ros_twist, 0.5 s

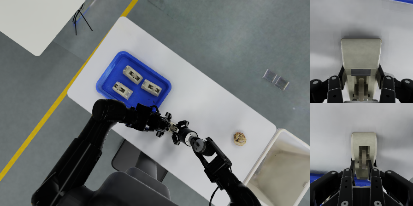R 276 -1 68, -6 43 -90, -99 -15 -1, 28. L 266 33 27, 5 -33 -94, 99 15 0, 50. Camera 306 148 1003, 3 2 -100, 56 -83 0

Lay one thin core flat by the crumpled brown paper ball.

right_twist: {linear: {x: -0.001, y: 0.000, z: 0.014}, angular: {x: 0.00, y: 0.00, z: 0.00}}
right_gripper: {position: 0.027}
left_twist: {linear: {x: -0.001, y: -0.003, z: 0.002}, angular: {x: -0.01, y: 0.00, z: 0.00}}
left_gripper: {position: 0.009}
